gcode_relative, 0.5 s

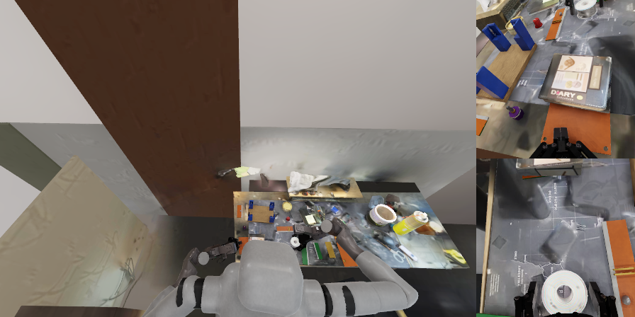R 303 -247 19, -5 53 -84, 100 -2 -8, 69. L 286 80 29, 42 -78 -47, -90 -29 -33, 0. Camera -63 66 1197, 65 3 -76, 4 -100 -1

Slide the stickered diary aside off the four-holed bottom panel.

T1 G91 G1 X0.6 Y10.3 Z26.9 A0.1 B0.0 C0.1 S70.2
